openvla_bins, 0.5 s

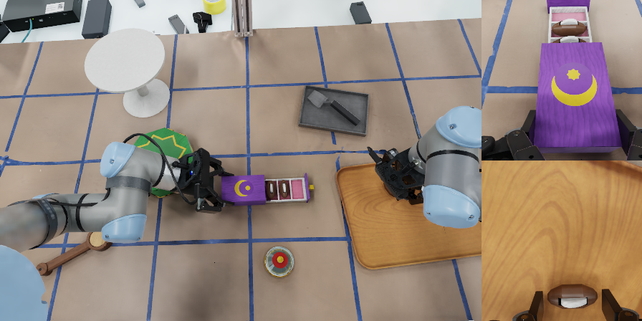R 391 68 792, 5 41 91, -46 -80 39, 56. L -26 77 808, 74 26 62, 2 91 -41, 71. Camera 796, -5 -41 -91

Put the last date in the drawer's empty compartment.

128 128 128 128 129 130 142 128 128 128 128 128 128 150
